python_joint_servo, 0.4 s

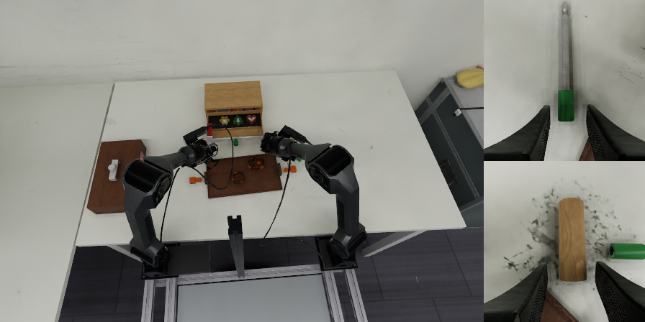R joints 34 117 -72 -41 50 105, 384 -161 30, 37 -34 -86, -66 -75 1, 45. L joints -31 108 -60 39 38 -87, 368 183 30, 38 21 -90, 47 -88 0, 34. Camera -171 18 954, 49 -1 -87, -5 -100 -1
right.servo_j([0.590, 2.041, -1.249, -0.723, 0.867, 1.829])
right.gripper.move(0.045)
left.servo_j([-0.550, 1.890, -1.049, 0.673, 0.656, -1.524])
left.gripper.move(0.034)

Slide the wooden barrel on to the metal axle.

right.servo_j([0.563, 2.069, -1.245, -0.747, 0.832, 1.848])
right.gripper.move(0.043)
left.servo_j([-0.528, 1.926, -1.048, 0.705, 0.612, -1.548])
left.gripper.move(0.033)
